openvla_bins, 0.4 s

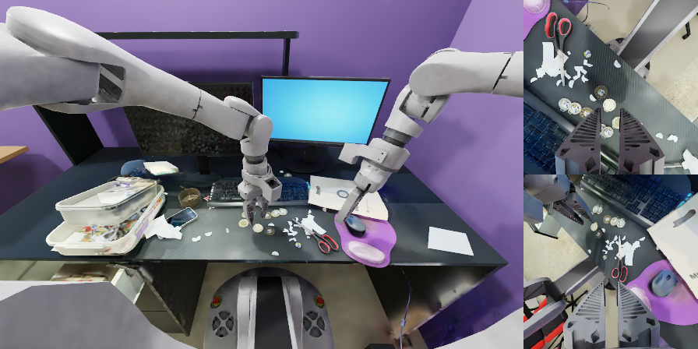R 238 126 564, -33 85 41, 68 -9 73, 28. L -18 154 676, 0 82 57, -76 37 -53, 43. Base. Camera 579, 0 -81 -59

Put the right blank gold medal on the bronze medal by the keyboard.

137 137 136 142 173 115 62 131 139 135 133 127 128 94 128 128 128
